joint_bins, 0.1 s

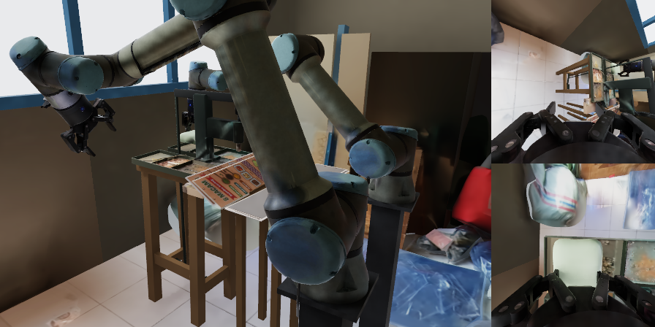R joints 80 -42 57 -112 -89 -98, 836 -289 62, 12 -1 -99, -99 2 -12, 71. L joints 95 -66 88 -119 -128 185, 659 301 181, 14 -61 -78, -8 -79 61, 87. Camera -206 924 421, 52 -81 -29, -84 -54 0

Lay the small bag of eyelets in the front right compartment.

127 116 149 119 128 127 88 128 128 128 128 128 128 255
